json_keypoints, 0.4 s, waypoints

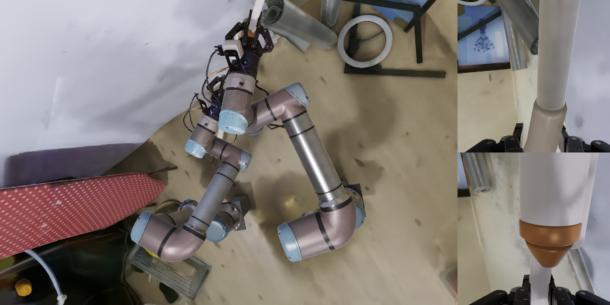R 715 -144 952, 91 -35 -21, 40 86 31, 21. L 627 -4 742, 76 -62 -16, 64 75 14, 43. Camera 393 -252 1745, -3 31 -95, -20 -93 -30
{"right": {"points": [605.8, -102.1, 977.4, 707.4, -161.4, 946.3, 723.6, -126.4, 958.7]}, "left": {"points": [535.0, 70.5, 761.6, 647.0, 19.4, 746.3, 606.5, -28.0, 737.7]}}

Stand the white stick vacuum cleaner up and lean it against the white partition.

{"right": {"points": [615.7, -48.0, 1024.5, 728.9, -85.0, 1006.8, 734.1, -66.0, 1012.1]}, "left": {"points": [536.3, 96.3, 792.4, 644.9, 44.6, 784.4, 632.9, 24.9, 781.9]}}
